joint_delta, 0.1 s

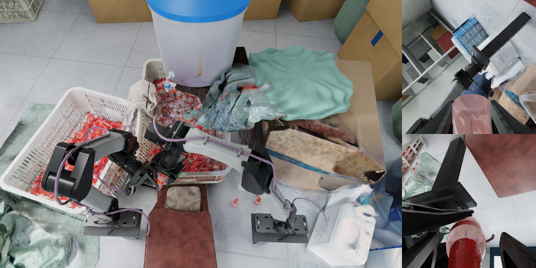R joints 66 126 119 -73 -29 96, 113 131 519, -39 33 -86, -48 -87 -12, 53. L joints -14 88 42 -79 62 -104, 96 149 497, -47 -79 -39, 68 -4 -74, 29. Camera -164 -1 1324, 50 0 -86, 3 -100 2

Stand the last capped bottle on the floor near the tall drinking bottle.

R499507508490507504501 L501498500495498501471
